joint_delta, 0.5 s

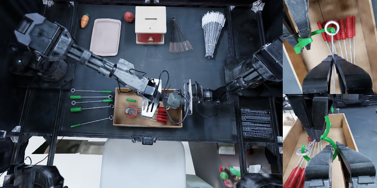R joints 37 22 57 37 -78 -6, -136 -71 97, 0 100 -9, 100 0 -1, 3. L joints -18 26 -6 2 52 -7, -170 -31 97, -9 -29 -95, -97 24 2, 1. Camera -312 20 831, 25 2 -97, 4 -100 -1

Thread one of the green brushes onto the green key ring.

R500500500500500500497 L502511502501499500499
